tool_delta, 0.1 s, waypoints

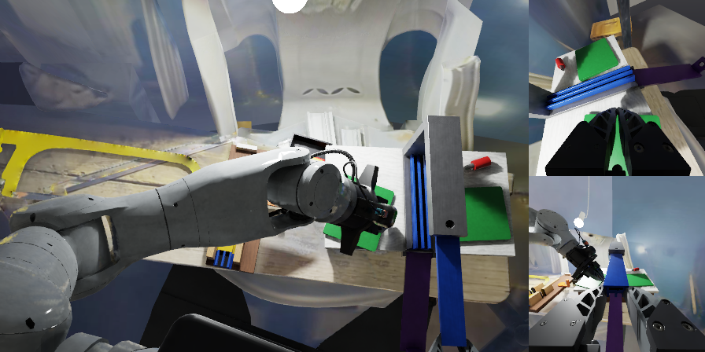R 265 788 -13, 4 20 98, 100 0 -4, 26. L 212 901 191, 65 76 -5, -31 21 -93, 0. Camera 992, 0 96 29, 100 0 0

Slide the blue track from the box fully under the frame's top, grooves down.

R508498539500500500474 L497501500500499500500
